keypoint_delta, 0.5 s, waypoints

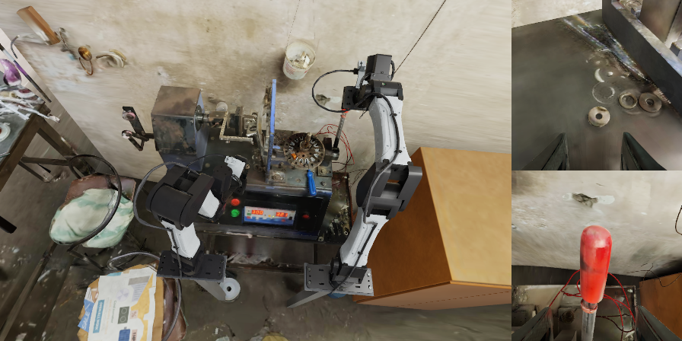R 332 696 646, 5 78 62, 100 0 -8, 54. L -36 904 495, 38 47 80, 90 1 -43, 36. Camera 1266, 2 88 48, 100 -2 0

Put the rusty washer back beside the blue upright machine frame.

R500500500495500500504500500 L518516533505503495497503499
